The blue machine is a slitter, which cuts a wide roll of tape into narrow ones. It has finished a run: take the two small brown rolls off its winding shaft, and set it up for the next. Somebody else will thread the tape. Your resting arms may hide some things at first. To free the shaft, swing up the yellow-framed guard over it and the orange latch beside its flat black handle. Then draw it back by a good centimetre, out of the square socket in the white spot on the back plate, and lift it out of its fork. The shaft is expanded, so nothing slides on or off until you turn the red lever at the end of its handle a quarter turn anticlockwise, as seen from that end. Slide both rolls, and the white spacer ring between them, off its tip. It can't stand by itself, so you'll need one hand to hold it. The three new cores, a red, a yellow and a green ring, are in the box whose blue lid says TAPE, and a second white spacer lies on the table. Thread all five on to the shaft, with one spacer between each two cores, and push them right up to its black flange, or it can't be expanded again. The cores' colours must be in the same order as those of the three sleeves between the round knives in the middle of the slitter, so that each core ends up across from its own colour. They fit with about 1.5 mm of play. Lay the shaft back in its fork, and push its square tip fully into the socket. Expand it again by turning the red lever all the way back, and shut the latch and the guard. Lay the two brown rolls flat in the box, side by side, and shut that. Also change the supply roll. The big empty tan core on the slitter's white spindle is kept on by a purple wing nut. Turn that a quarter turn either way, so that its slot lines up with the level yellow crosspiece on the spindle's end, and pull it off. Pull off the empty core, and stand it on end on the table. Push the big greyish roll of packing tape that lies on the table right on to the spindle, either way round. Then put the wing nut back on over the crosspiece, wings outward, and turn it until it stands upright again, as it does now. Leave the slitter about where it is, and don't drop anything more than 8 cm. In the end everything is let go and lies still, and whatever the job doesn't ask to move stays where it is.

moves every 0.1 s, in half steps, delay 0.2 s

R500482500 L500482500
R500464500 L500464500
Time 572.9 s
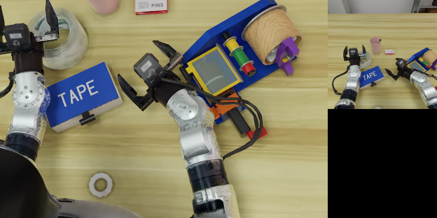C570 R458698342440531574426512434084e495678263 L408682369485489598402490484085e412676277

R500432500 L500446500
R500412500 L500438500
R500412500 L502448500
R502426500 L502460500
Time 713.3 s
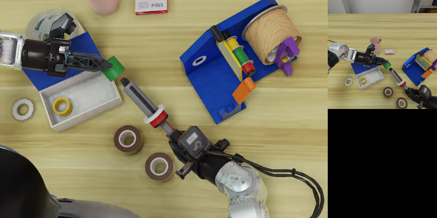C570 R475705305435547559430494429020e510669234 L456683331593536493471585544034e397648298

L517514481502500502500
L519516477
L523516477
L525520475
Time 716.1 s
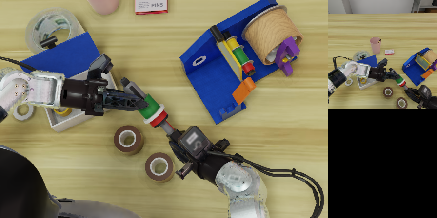C570 R475705305435547559430494429020e510669234 L468693317593536493470584545042e396660291

hold
hold
L488494505
L474488507
L464484508
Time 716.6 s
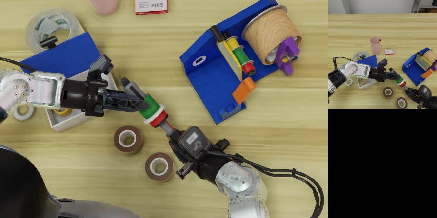C570 R475705305435547559430494429020e510669234 L468693317593536493470585544045e396660291

L464480508
L468480508
L472482509
L470490508504500502500
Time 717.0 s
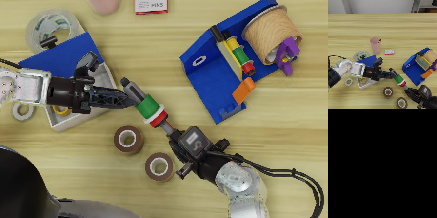C570 R475705305435547559430494429020e510669234 L462691318593536493470585544045e392658290

L466498506508500504500
L456504504514500509500
L452510504519502511500
L438516503525502515500
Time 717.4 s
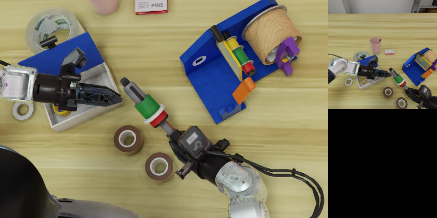C570 R475705305435547559430494429020e510669234 L456690319592538494469583546045e389655289

L428520504529504519500
L420524502531504520500
L422524502531504522500
L442518501525502517500
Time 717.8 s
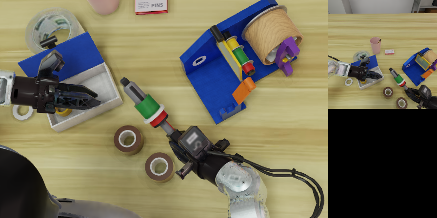C570 R475705305435547559430494429020e510669234 L443693320588548500462570560045e383652285

L440518501525504517500
L430520504527504519500
L438518505523502517500
L438520503523504519500
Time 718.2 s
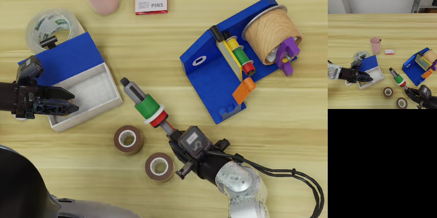C570 R475705305435547559430494429020e510669234 L433696321583555506457558569045e379650281

L428522504527504521500
L434520503523502519500
L434522507523502521500
L426526510527502523500
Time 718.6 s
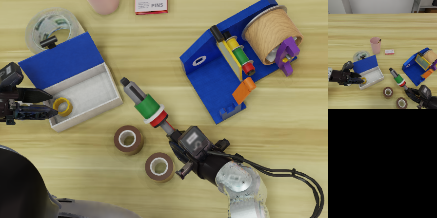C570 R475705305435547559430494429020e510669234 L422700321578562513453542578045e376647277

L434524507523500521500
L438524507521500521500
L440522509521500521500
L436524509521500521500
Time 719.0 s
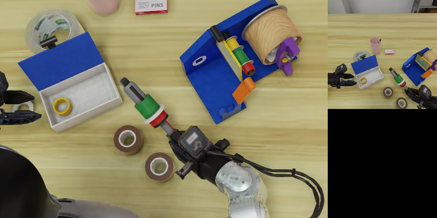C570 R475705305435547559430494429020e510669234 L413704322571567521451526583045e374647274

L452516506515498515500
L458514506513498513500
L464514504511498511500
L462516504511498513500
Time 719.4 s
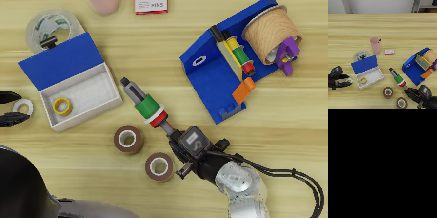C570 R475705305435547559430494429020e510669234 L405707324566570528450513586045e374648272

L468514504509498512500
L470512504509498510500
L472512501507498510500
L472512501507498510500
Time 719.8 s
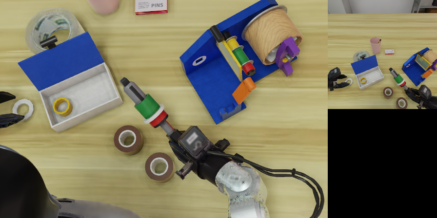C570 R475705305435547559430494429020e510669234 L401709324562572532450505587045e374648272

L472510501507498510500
L476510499504498508500
L482506499
L488504499
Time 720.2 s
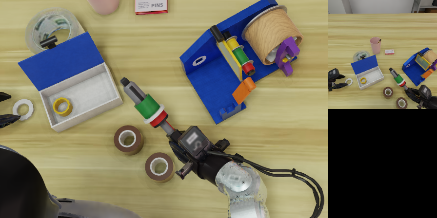C570 R475705305435547559430494429020e510669234 L399710325560572535450499587045e374649271

L488504497
L488504497
L488504497
L490502499
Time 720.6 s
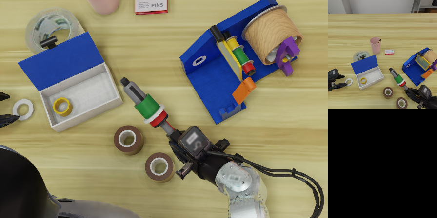C570 R475705305435547559430494429020e510669234 L398710325559572535450498587045e374649271

L492500500
L494500500
hold
hold
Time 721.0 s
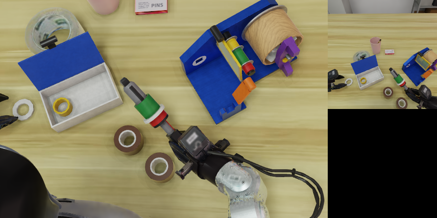C570 R475705305435547559430494429020e510669234 L397711325558573536450498586045e374649271

hold
hold
L504510502500500500517
L508518504500500500517
L510526505500500498509
